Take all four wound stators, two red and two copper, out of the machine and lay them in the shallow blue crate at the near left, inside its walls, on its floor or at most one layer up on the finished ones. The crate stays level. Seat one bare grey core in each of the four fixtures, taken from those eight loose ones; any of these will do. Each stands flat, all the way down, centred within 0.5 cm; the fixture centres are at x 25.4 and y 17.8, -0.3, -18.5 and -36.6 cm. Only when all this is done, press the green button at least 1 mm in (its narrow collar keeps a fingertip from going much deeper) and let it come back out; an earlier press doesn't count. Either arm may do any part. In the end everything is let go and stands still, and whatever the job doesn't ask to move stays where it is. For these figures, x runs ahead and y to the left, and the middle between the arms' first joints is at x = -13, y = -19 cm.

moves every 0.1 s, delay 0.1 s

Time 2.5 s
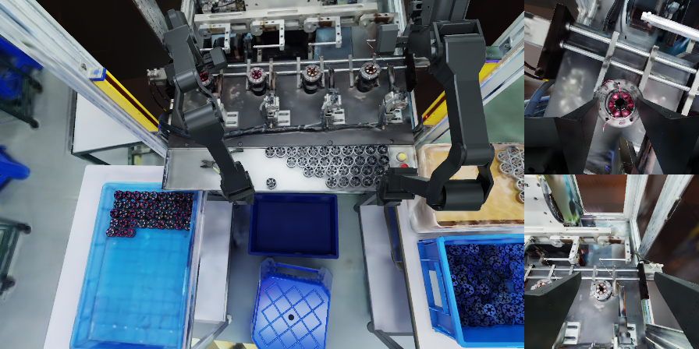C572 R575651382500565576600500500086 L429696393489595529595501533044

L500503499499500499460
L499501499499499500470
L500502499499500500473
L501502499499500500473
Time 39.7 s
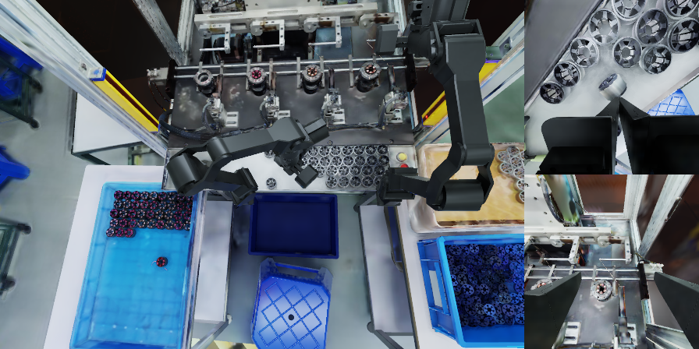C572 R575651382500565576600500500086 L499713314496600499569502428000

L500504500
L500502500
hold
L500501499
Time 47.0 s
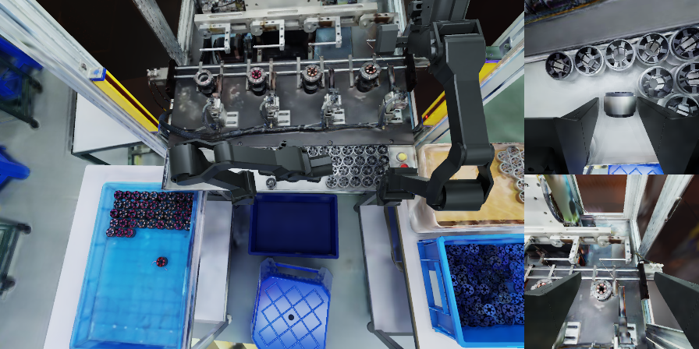C572 R575651382500565576600500500086 L500719318493593536598512487033

L500500500500500500468
L500500500500500500469
L500500500500500500469
L500500500500500500469
L500497499
L500493499
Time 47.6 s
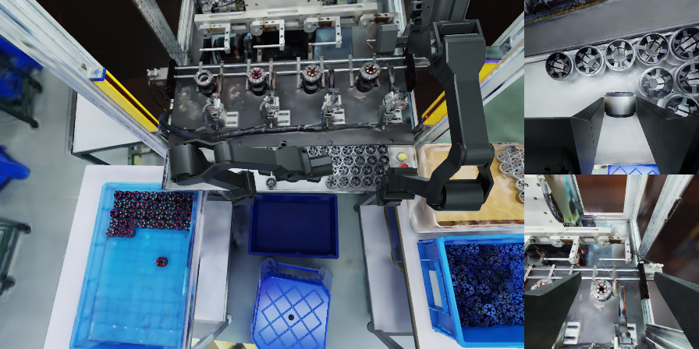C572 R575651382500565576600500500086 L500719318494593536598512486032

L501489498
L500487496
L500491497
L500497499
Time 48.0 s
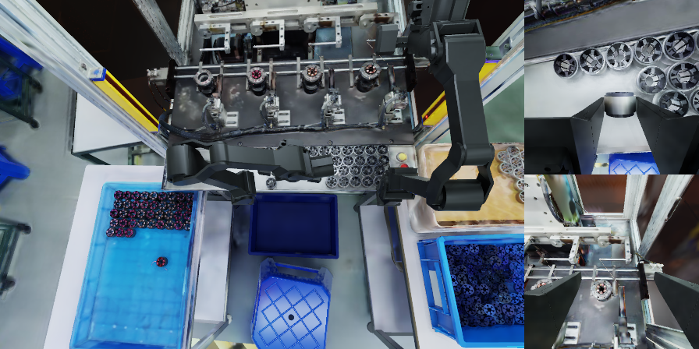C572 R575651382500565576600500500086 L500715317493593536598512486032

hold
hold
L500500499496506503490
L500500498492512506490
L499501498490514508490
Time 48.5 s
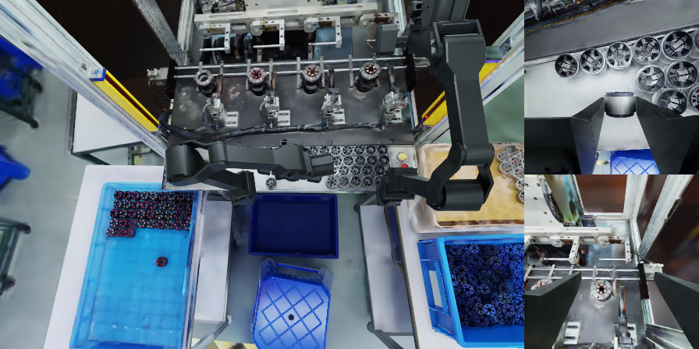C572 R575651382500565576600500500086 L500715316493595531596515478032

L499501498490514508490
L499501498490514508490
L499501498490514508490
L499501498490514508490
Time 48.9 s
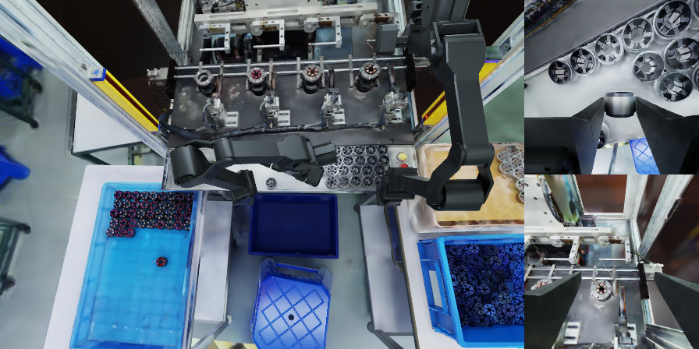C572 R575651382500565576600500500086 L499715315487597519589520458032

L498500498490514508490
L499500498490514508490
L499501498490513508490
L498501498490514508490
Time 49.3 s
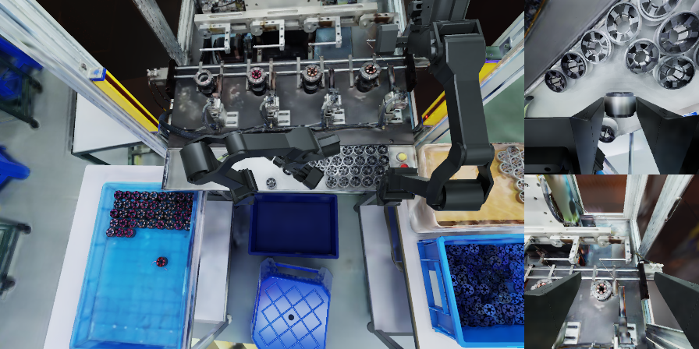C572 R575651382500565576600500500086 L499716314479598508577521440032

L499501498490514507490
L499500498490514508490
L498501498490514508490
L498501499490514508490
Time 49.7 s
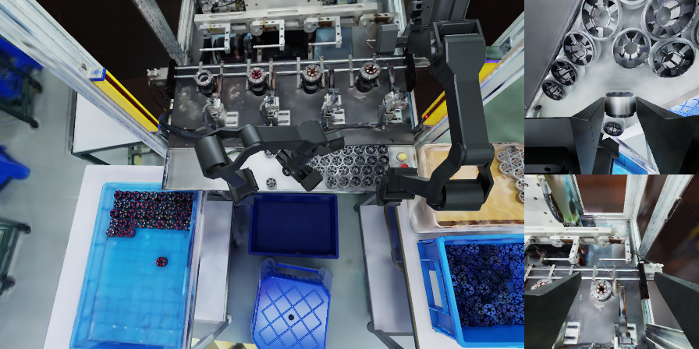C572 R575651382500565576600500500086 L498716314470595499561518423032

L499501499489513508490
L499500498489513508490
L499500498490514508490
L499500498490514508490
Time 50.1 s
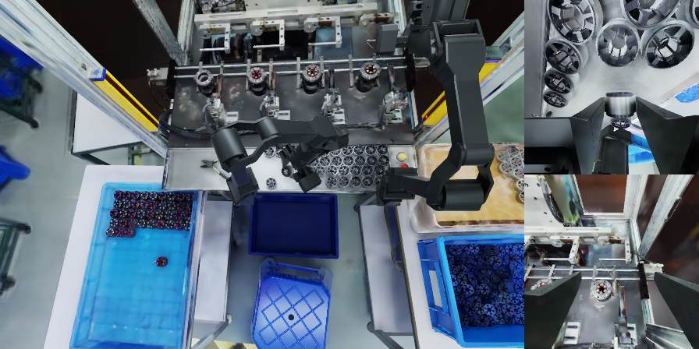C572 R575651382500565576600500500086 L497716313459591491545511411032

L499501498490514507490
L498501498490514508490
L498501498490514508490
L500503499494508505490
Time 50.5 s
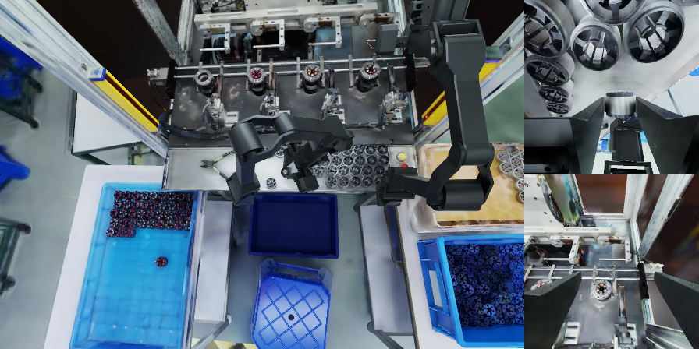C572 R575651382500565576600500500086 L497716312447584487526501403032

L500505500498503501490
L500505501
L499504500
L500502500500500500516
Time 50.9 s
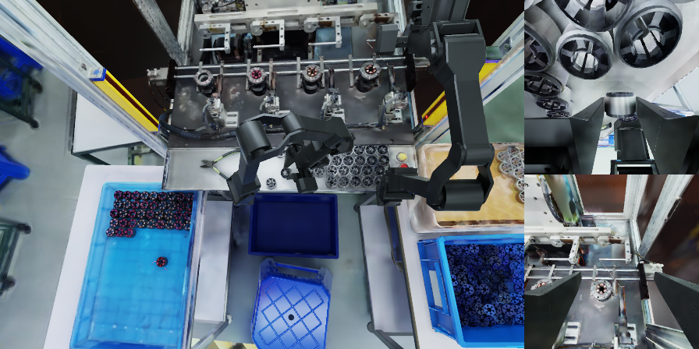C572 R575651382500565576600500500086 L497718312446583487524500403032

L500501500500500500516
L500500500500500500515
hold
hold
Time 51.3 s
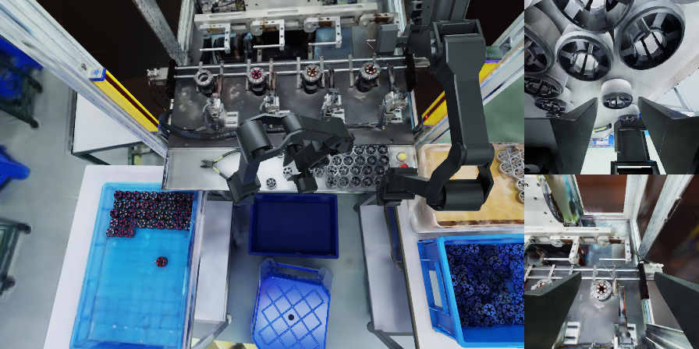C572 R575651382500565576600500500086 L497718312446583487524500403046

hold
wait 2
L500496500
L500491500
L502488501502500493500
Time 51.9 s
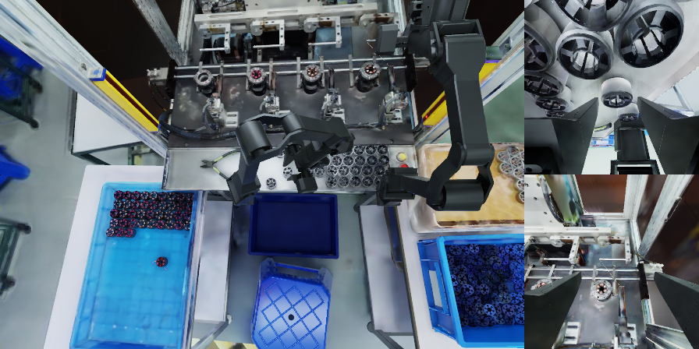C572 R575651382500565576600500500086 L497716312446583487524500403046

L503488501504500485500
L503491500505500481500
L503494500504500481500
L503495500504500481500
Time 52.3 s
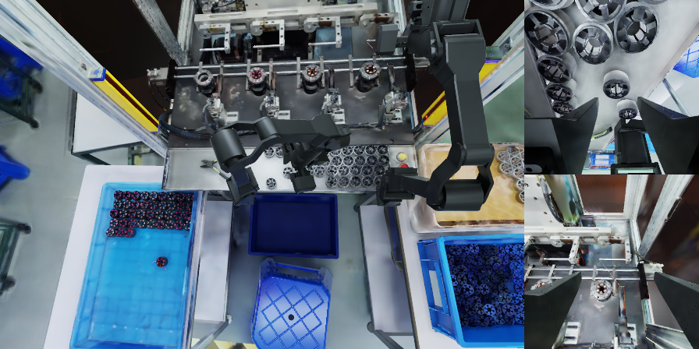C572 R575651382500565576600500500086 L498713313467594492524501403046

L503495501504500481500
L503496501504500481500
L503496500504500481500
L503496500505500482500
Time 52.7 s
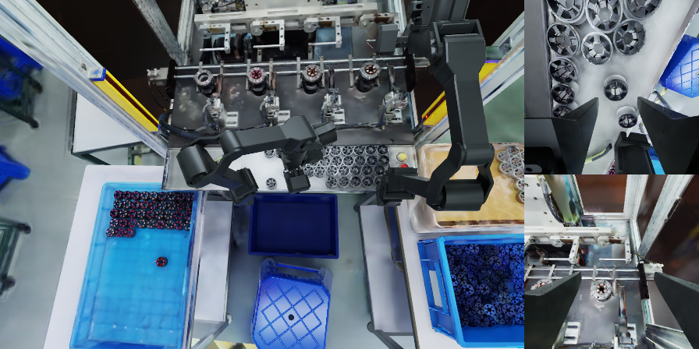C572 R575651382500565576600500500086 L499711313492600498524500403046

L503496500505500482500
L503496500504500481500
L504496500504500481500
L502498500503500489500
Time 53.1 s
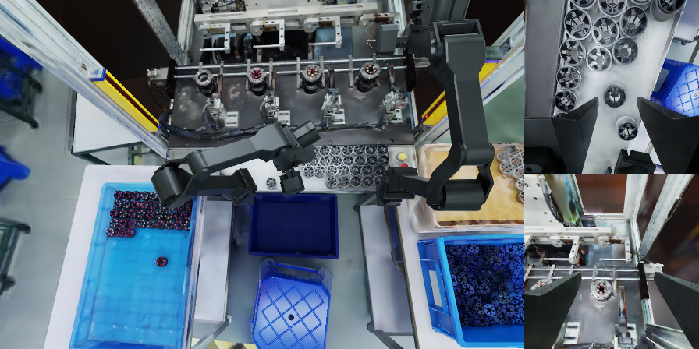C572 R575651382500565576600500500086 L500710313518598505524500403046

L501499500501501496500
hold
hold
hold
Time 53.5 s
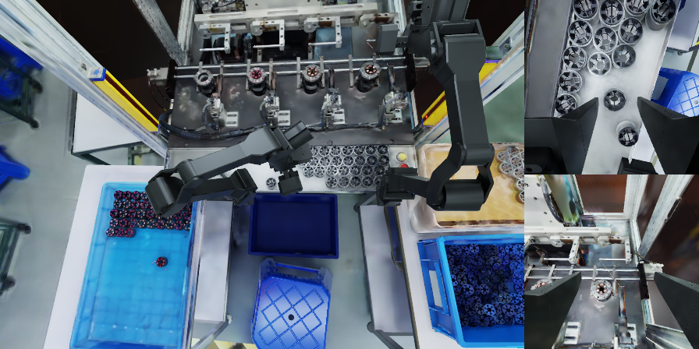C572 R575651382500565576600500500086 L500710313522597505524500403046

hold
L498505501
L496511502
L496512502
L497511501
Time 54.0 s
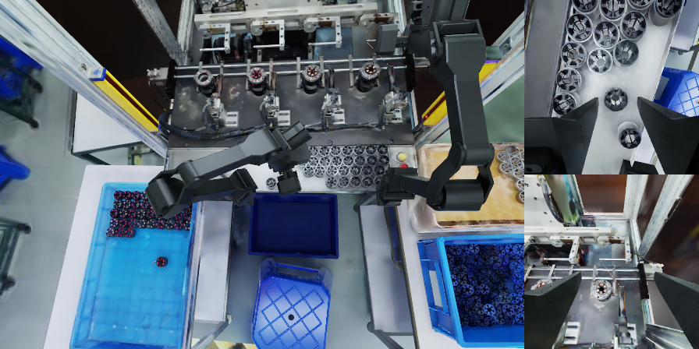C572 R575651382500565576600500500086 L499713313522597505524500403046

L499511501
L500511501
L500506500
L500505500
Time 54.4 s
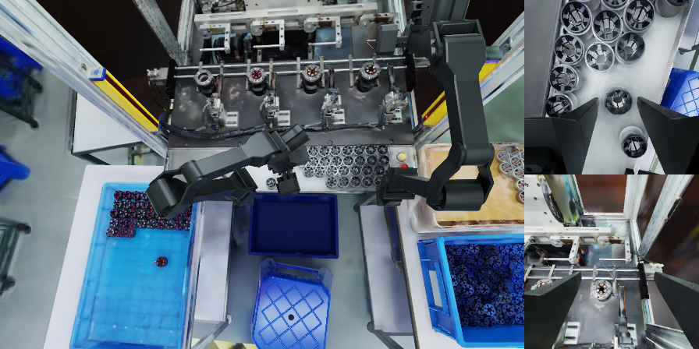C572 R575651382500565576600500500086 L499717314522597505524500403046

L500505500
L500504500500500500460
L500501500500500500460
L500500500500500500467
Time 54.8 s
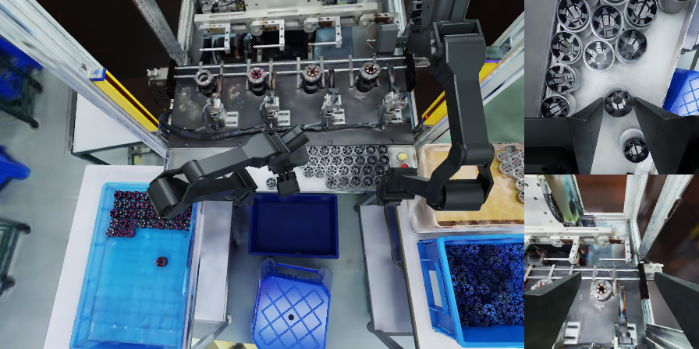C572 R575651382500565576600500500086 L499718314522597505524500403032

L500500500500500500469
L500500500500500500469
L500500500500500500469
L500494500
L500488500
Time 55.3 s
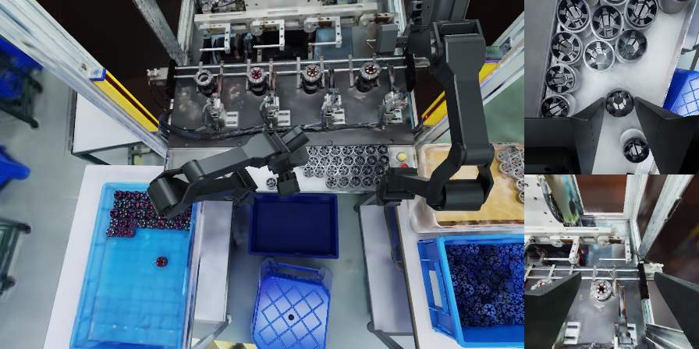C572 R575651382500565576600500500086 L499717313522597505524500403032

L500484500
L501484500
L500485500
L500489500
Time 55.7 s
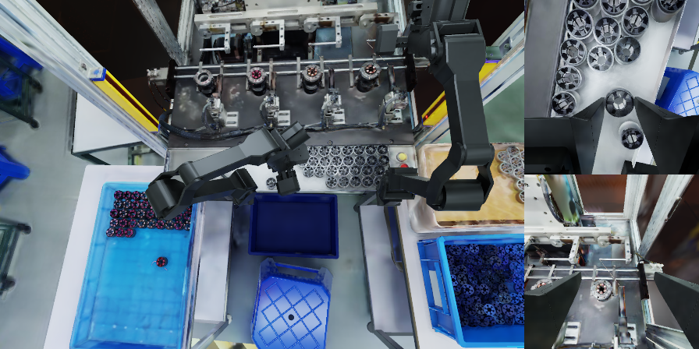C572 R575651382500565576600500500086 L499711313522597505523500403032

L500495501
L501498501
hold
hold
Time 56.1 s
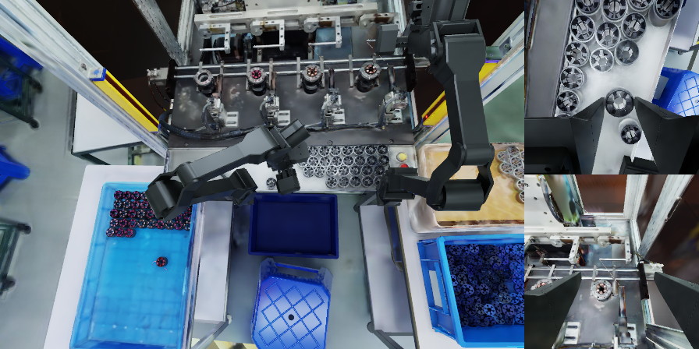C572 R575651382500565576600500500086 L499710314522597505524500403032

hold
L501494504501497499490
L501481516502490498490
L498465531503481497490
L491450543505473495490
L481440548507468495490
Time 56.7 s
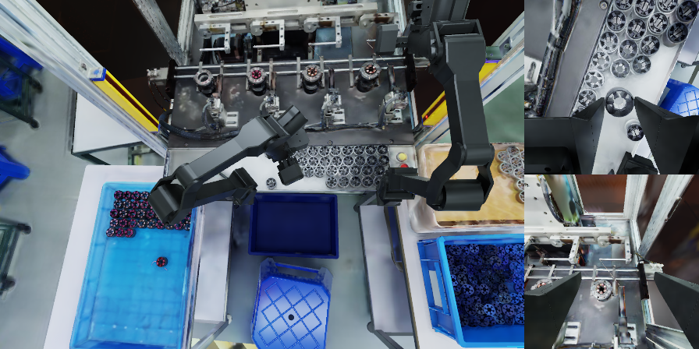C572 R575651382500565576600500500086 L498697324524596515545502411032

L471436546508465495490
L464438539508466496490
L462445528507470496490
L467457518506476497490
